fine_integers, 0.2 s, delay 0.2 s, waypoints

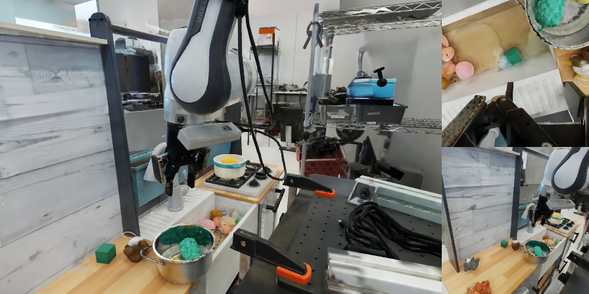R 580 5 137, 16 -6 -99, 26 97 -2, 59. Camera 209 417 382, 51 -82 -25, -85 -53 0
57990,471,13741,3836,29497,-643,5912

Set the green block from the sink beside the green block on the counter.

60880,-4271,3007,-3263,29186,1050,5847
